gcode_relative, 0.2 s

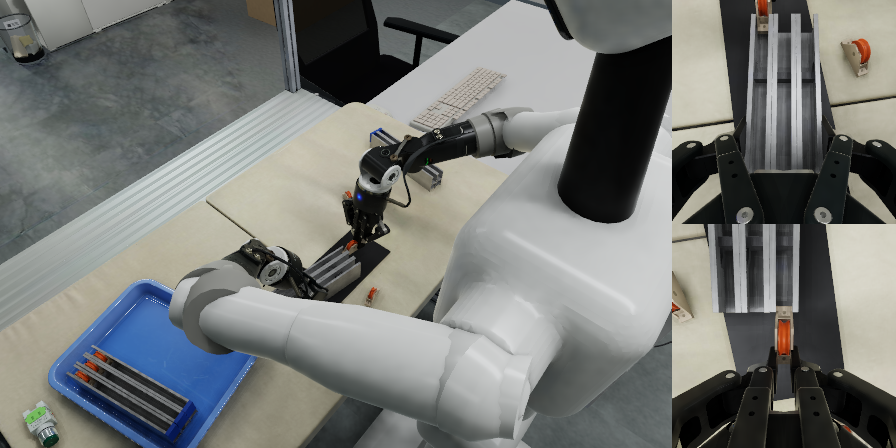R 384 -126 48, 4 20 -98, 98 -18 1, 13. L 390 22 43, -10 -53 -84, -98 17 0, 64. Camera -22 428 881, 43 -50 -75, -76 -65 0

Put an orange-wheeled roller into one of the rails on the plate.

T1 G91 G1 X0.8 Y9.2 Z-2.5 A0.0 B0.0 C0.0 S0.2
T2 G91 G1 X0.0 Y0.0 Z0.0 A0.0 B0.0 C0.0 S23.3
